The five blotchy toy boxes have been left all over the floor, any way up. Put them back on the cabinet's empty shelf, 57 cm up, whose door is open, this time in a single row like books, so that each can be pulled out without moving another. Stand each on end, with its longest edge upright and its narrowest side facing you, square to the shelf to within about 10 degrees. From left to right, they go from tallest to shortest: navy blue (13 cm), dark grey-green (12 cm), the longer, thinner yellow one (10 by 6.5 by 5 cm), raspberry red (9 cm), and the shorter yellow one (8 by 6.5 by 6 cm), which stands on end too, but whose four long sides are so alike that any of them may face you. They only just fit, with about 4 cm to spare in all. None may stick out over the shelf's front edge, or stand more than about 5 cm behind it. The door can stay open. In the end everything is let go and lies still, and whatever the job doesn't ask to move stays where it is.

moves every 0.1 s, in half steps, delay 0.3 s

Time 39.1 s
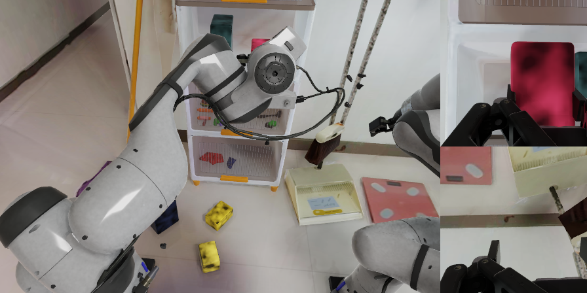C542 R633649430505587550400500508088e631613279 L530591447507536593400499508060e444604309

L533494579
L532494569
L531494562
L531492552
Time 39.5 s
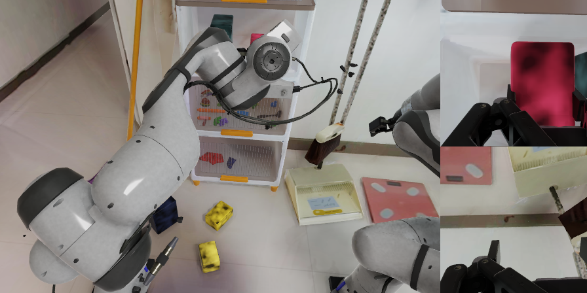C542 R633649430505587550400500508088e631613279 L531592459508537593400500508060e449600315

L528492544
L527490534
L522494526
L520498520
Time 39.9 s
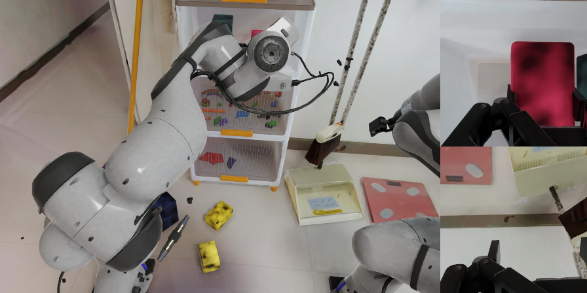C542 R633649430505587550400500508088e631613279 L532593467508537593400499509060e452598321

L518502519
L516506519
L514508519
L512508517
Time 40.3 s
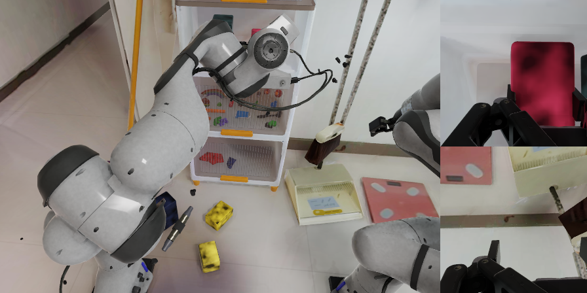C542 R633649430505586550400500508088e631613279 L533593470508537593400499509060e453597323

L513506513
L513504511
L515502507
L515502507
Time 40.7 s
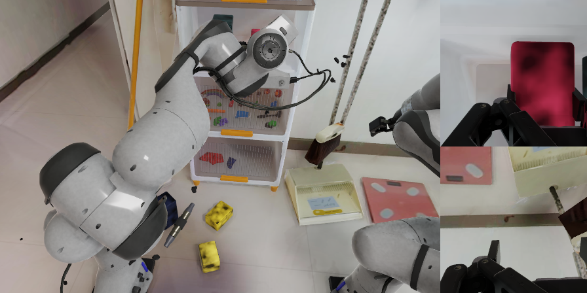C542 R633649430505586550400500508088e631613279 L532594472508537593400499509060e454597324

L515502507
L515502507
L512502505
L510502503
L510502501
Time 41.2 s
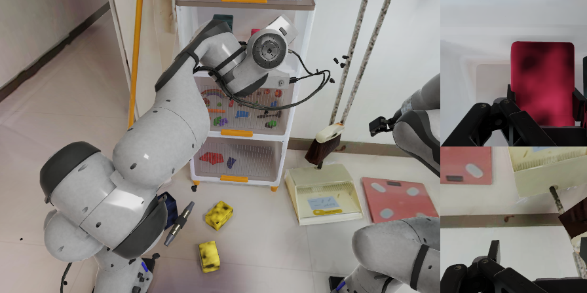C542 R633649430505586550400500508088e631613279 L533594472508536593401498510060e454596325

L508502499
L506502497
hold
hold
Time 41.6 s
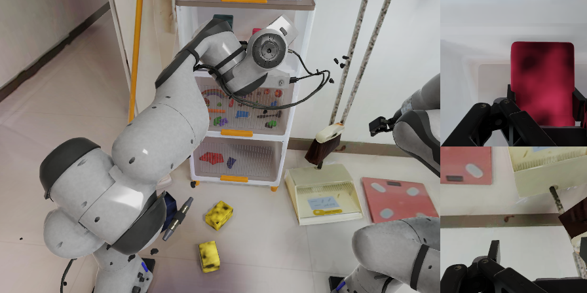C542 R633649430505586550400500508088e631613279 L534594473510537593401499511060e453595326

hold
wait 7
L498500498498498500529
L498500498500498500529
L498500498500500500529
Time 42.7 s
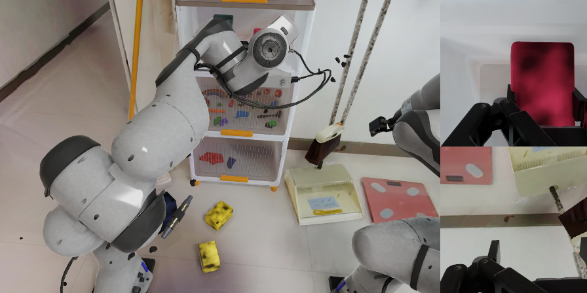C542 R633649430505586550400500508088e631613279 L534594473510537592401500511060e453595327

L498498500500500500522
L496498502500500500512
L496498502
L496498502
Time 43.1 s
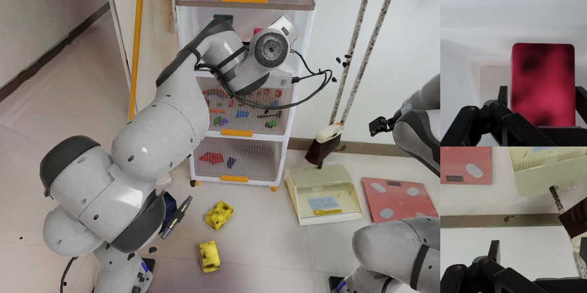C542 R633649430505586550400500508088e631613279 L535594472509538592401500510086e453595327

L496498502
L496498502
L496498502
hold
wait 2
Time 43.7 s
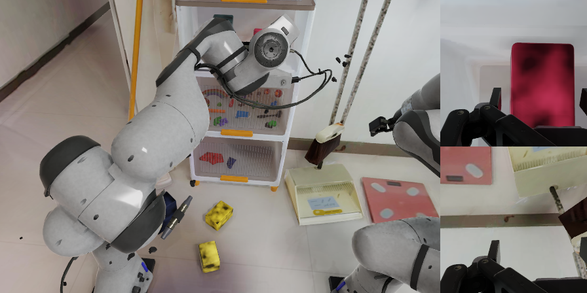C542 R633649430505586550400500508088e631613279 L534594473509538592401500510089e453595326

L497500470
L495500440
L492502426
L486512413496506500500
L480524409490512501500
L471548418486518503466
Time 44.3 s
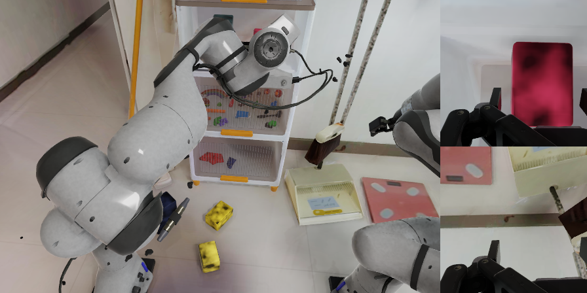C542 R633649430505586550400500508088e631613279 L535593468510538592401500511089e450595324

L468570429482522504466
L467586439480524504468
L474568458486518503479
L477570466488520503489
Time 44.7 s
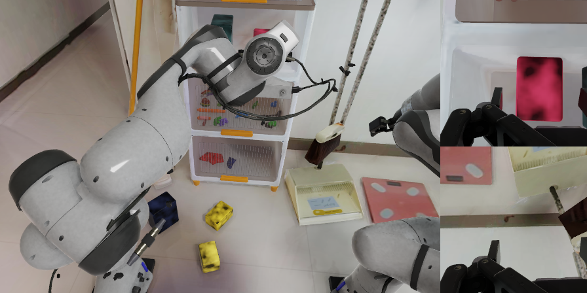C542 R633649430505586550400500508088e631613279 L533597456517544588402502518076e441596318

L477574472488522503500
L475586470486524503500
L480568476488520501500
L482572475488520501500
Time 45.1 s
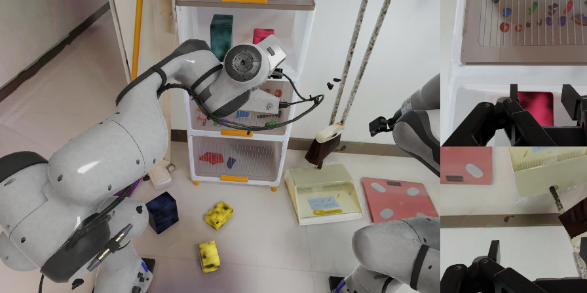C542 R633649430505586550400500508088e631613279 L530609450523552582403502526055e431595316

L484576475486522503500
L482586475484524503500
L488568481488520501500
L486572483488520501500
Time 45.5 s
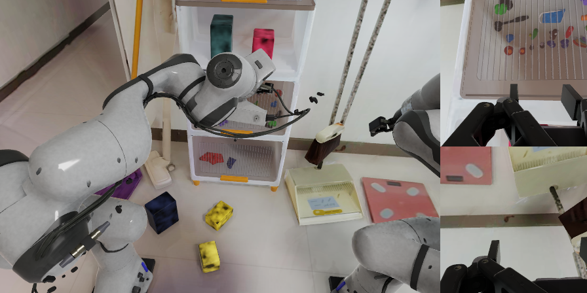C542 R633649430505587550400500508088e631613279 L526620446529559576406503533055e424594317

L486576481486522503500
L482586477484524503500
L488568483488520501500
L486570483486518501500
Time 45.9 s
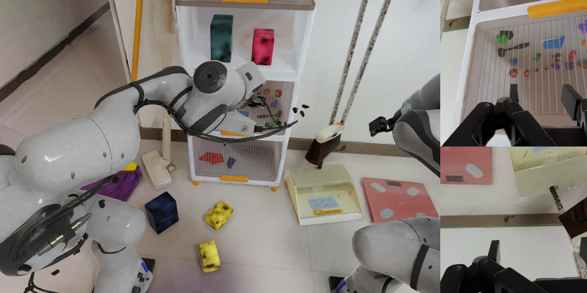C542 R633649430505587550400500508088e631613279 L523631444533566568409504541055e417592319

L486574481486518501500
L482584479484520503500
L488566483488518501500
L486568483488518501500
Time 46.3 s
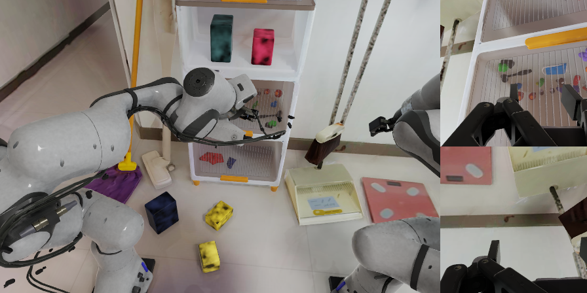C542 R633649430505587550400500508088e631613279 L520643441536572559412506547055e412590323

L486572481486518503500
L482582479484518503500
L487564485488514501500
L487566485486514501500
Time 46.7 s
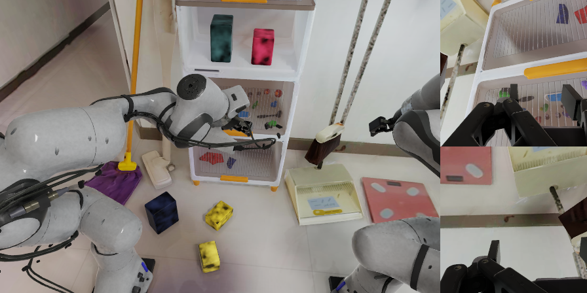C542 R633649430505587550400500508088e631613279 L517654439538578550415508553055e408589328

L484570483484516503500
L482582479482516504500
L486564483486514503500
L486568483486514503500
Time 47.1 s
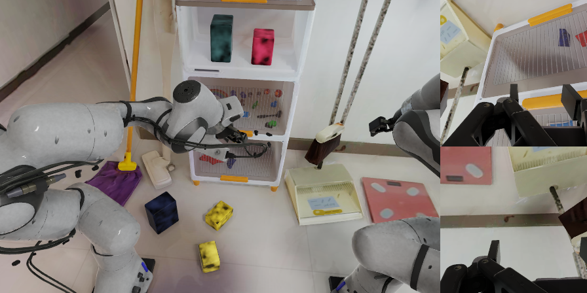C542 R633649430505587550400500508088e631613279 L514665436538583540418510557055e406587333

L484570481484514503500
L480582480482514504500
L484564483486512503500
L484568483486510503500
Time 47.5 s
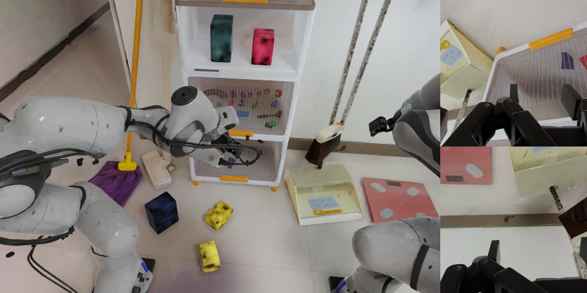C542 R633649430505587550400500508088e631613279 L511676434537588530421513560055e405585338

L484570483484510503500
L482582479480512504500
L487564485484510503500
L487568485484510503500
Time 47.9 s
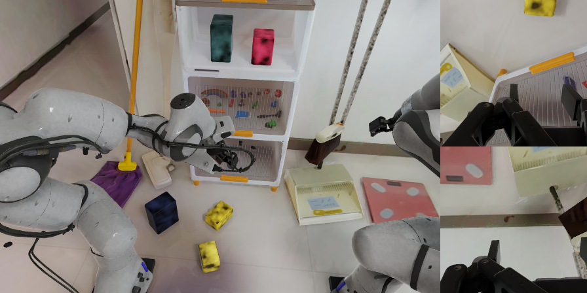C542 R633649430505587550400500508088e631613279 L507687431535592520423516562055e407583344

L486572483482510506500
L482584479480510506500
L484566483484508503500
L485570485482508506500
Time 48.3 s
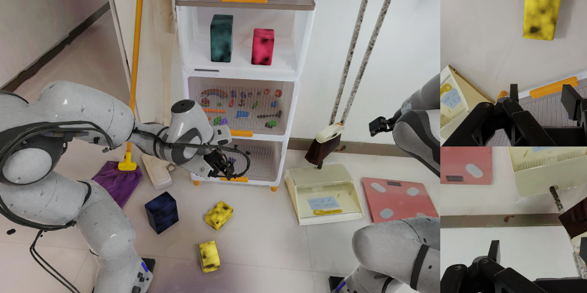C542 R633649430505587550400500508088e631613279 L504698428533594509425520563055e410582351

L484574483482508506500
L484578483480508506500
L491566487482506504500
L495558492484506503500
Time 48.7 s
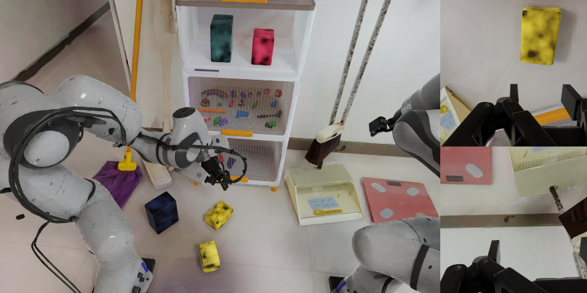C542 R633649430505587550400500508088e631613279 L501709425530596499426524562055e415581358

L502548498486506503500
L504542500488506503500
L506538501488506501500
L506532501490504501500
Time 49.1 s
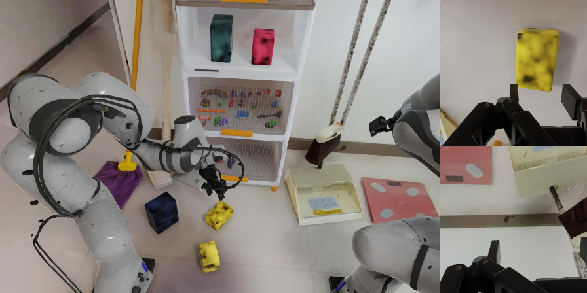C542 R633649430505587550400500508088e631613279 L498720422526596490426527561055e422580365

L506526503492504501500
L508520503494504501500
L508516503494504499500
L508516501494504499500
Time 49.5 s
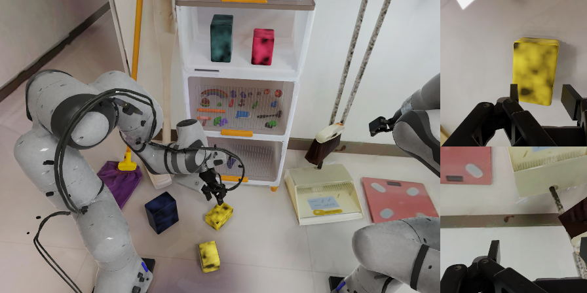C542 R633649430505587550400500508088e631613279 L497725422524596485425529560055e427581370

L506516501494504499500
L506512503
L508506503
L508500505
